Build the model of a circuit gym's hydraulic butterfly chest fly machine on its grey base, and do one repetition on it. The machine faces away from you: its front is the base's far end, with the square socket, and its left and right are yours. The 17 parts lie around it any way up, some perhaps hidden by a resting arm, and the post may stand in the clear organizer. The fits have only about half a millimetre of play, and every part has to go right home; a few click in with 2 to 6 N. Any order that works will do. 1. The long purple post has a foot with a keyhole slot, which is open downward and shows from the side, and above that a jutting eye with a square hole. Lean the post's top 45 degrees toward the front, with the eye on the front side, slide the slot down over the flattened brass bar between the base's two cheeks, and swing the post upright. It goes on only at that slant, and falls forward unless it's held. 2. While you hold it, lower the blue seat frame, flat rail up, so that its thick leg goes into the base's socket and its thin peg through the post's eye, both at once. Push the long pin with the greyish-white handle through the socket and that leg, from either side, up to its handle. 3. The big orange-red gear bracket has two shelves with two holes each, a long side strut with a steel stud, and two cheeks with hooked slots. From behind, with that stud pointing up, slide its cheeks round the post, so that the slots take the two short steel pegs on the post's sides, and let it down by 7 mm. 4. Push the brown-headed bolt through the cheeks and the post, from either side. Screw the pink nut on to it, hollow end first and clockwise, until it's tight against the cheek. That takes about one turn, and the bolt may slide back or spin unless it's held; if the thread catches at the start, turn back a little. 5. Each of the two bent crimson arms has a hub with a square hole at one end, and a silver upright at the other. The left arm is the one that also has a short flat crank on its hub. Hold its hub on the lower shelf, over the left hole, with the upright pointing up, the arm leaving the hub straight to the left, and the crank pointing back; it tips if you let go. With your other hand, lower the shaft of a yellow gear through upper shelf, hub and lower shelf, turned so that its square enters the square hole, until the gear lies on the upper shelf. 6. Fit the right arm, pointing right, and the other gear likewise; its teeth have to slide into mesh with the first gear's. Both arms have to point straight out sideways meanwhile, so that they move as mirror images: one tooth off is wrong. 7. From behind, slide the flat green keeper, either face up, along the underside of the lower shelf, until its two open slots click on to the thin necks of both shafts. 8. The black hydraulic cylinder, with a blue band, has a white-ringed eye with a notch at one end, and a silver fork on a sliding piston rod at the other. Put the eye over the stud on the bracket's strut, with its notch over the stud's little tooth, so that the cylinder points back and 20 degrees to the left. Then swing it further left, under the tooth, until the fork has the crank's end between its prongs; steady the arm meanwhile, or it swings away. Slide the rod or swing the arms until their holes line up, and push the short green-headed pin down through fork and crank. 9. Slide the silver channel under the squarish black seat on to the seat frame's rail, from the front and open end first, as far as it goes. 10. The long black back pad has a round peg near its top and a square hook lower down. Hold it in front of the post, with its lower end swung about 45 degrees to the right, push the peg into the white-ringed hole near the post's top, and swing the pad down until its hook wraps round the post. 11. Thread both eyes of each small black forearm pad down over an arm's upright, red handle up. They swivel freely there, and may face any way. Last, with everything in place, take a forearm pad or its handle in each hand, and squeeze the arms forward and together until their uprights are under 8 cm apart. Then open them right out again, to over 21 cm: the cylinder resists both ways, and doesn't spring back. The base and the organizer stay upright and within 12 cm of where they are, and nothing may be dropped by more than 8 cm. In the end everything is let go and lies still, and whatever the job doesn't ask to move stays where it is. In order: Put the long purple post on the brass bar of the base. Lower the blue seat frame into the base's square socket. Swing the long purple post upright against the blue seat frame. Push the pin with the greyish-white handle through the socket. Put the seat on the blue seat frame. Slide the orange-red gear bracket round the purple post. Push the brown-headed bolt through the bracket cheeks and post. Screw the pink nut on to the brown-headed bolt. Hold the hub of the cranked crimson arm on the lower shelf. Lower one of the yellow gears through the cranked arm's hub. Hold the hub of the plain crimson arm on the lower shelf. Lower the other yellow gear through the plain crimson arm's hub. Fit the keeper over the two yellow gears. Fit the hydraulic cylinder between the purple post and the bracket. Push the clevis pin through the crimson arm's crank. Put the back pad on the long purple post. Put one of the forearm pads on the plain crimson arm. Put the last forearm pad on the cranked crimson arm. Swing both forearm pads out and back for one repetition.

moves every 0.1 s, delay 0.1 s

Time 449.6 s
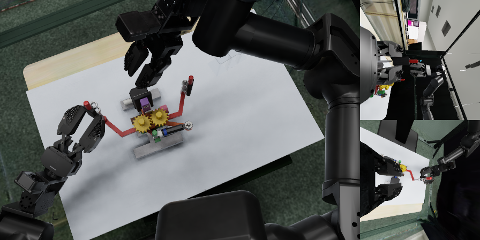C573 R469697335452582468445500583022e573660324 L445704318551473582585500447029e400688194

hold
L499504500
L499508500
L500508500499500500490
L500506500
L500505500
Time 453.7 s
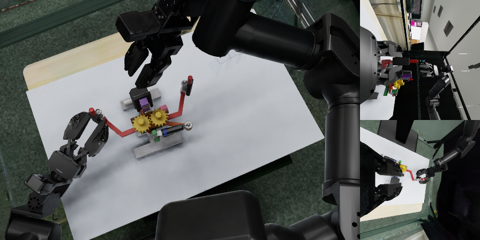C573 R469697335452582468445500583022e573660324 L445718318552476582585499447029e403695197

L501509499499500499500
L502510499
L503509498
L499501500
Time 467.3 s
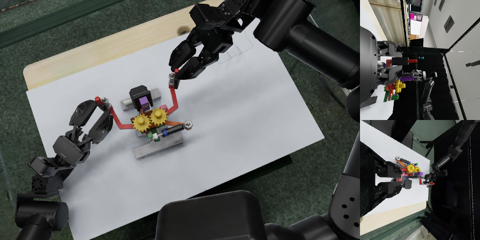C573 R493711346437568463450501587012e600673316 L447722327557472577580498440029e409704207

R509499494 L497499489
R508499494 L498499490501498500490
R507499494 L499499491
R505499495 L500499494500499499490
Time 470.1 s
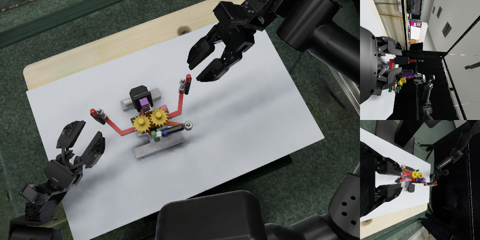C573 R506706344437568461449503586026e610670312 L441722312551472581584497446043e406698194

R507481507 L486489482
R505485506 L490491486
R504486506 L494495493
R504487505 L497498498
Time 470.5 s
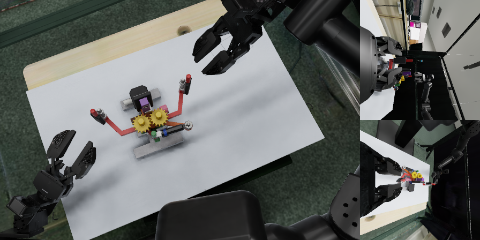C573 R509700346437568461449502586026e611667312 L436718305551472581584497446043e403693189

R504488505 L498498500
R504490505 L498498500
R503491504 L499498500
R503492504 L499498500
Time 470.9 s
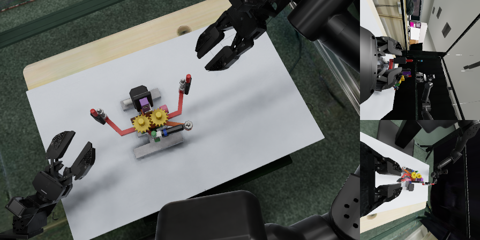C573 R511696347437568461449502586026e611666312 L436718305551472581584497446043e403692189

R502492504 L498498500
R502492504 L498498500
R502493503 L498498500
R501495503 L498498500
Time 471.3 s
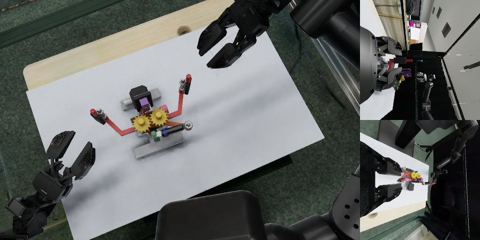C573 R511694348437568461449502586026e611665312 L436718305551472581584497446043e403692189

R501497503 L498498500
R500497502 L499499501
R500497502
R500497502
R500498502
R500498502
R500498502
R500498502
R500497502
R500498501
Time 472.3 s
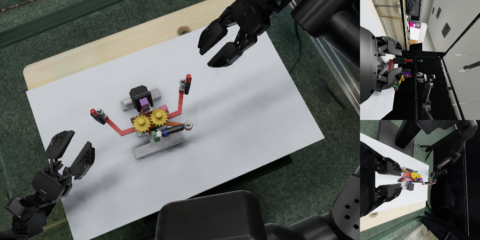C573 R512694348437568461449502586026e611665312 L436718305551472581584498446043e403692189

hold
hold
hold
hold
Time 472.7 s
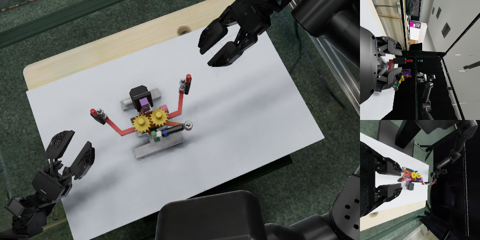C573 R512693348437568462450502586026e611665312 L436718305551472581584498446043e403692189

hold
hold
hold
hold
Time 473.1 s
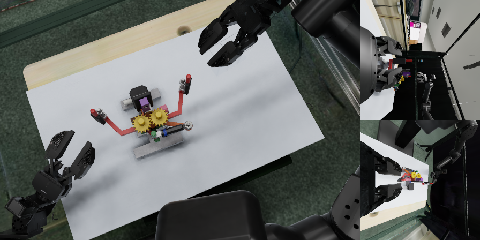C573 R512693348437568462450502586026e611665312 L436718305551472581584498446043e403692189

hold
hold
hold
hold
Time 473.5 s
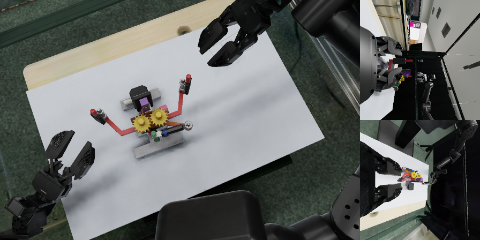C573 R512693348437568462450502586026e611665312 L436718305551472581584498446043e403692189

done
